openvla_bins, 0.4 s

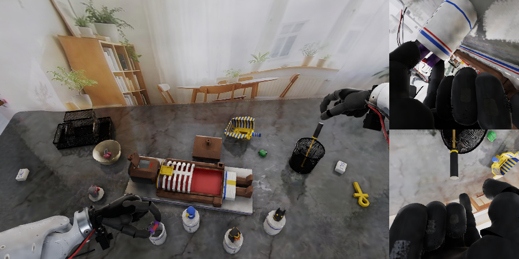R 399 -46 712, -70 41 59, -44 40 -81, 32, tips -17 -130 216, -3 -163 201, -6 -114 116, 1 -118 100, 4 -112 83. L -111 258 616, 83 52 -21, 53 -61 59, 29, tips -16 149 195, -7 178 188, -14 134 98, -5 130 90, 3 129 80. Camera 711, -2 -66 -75

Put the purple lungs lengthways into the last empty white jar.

128 128 128 128 128 128 92 128 128 128 128 128 128 128 128 128 128 128 128 128 128 128 128 128 129 127 129 128 125 122 123 130 123 136 131 128 128 128 128 128 128 128 128 128
